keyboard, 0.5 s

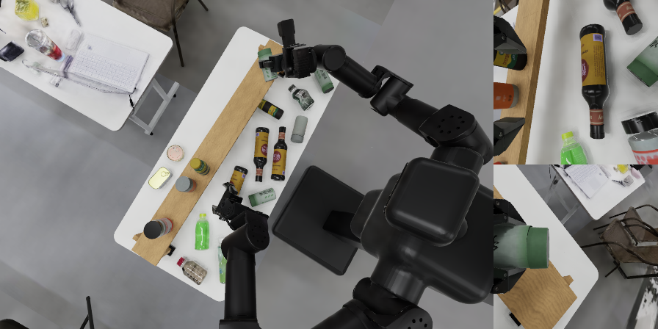R 81 893 535, -47 76 45, 86 28 42, 49. L -96 927 13, -41 86 29, -44 9 -89, 81. Camera 1124, 0 99 14, 100 0 0

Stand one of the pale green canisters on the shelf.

R> a24 r9 s47 i10 q4 j7 x19 L> d51 f32 s3 k2 q10 l10
